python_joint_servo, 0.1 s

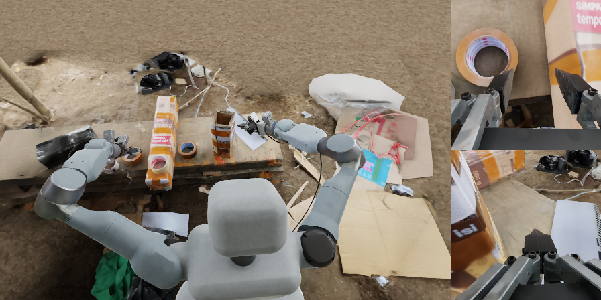R joints -144 -56 78 68 102 4 -22, 728 -85 130, 56 66 -50, 76 -65 -2, 0. L joints -71 -38 144 -76 -124 24 19, 607 468 125, 50 -20 -84, -11 -98 16, 49. Camera -139 46 1186, 56 -3 -83, -8 -100 -2
right.servo_j([-2.511, -0.977, 1.357, 1.186, 1.773, 0.062, -0.383])
right.gripper.move(0.000)
left.servo_j([-1.242, -0.659, 2.522, -1.330, -2.167, 0.425, 0.336])
left.gripper.move(0.049)

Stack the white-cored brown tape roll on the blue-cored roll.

right.servo_j([-2.568, -1.068, 1.348, 1.022, 1.755, 0.041, -0.481])
left.servo_j([-1.209, -0.678, 2.529, -1.327, -2.154, 0.385, 0.311])
left.gripper.move(0.050)
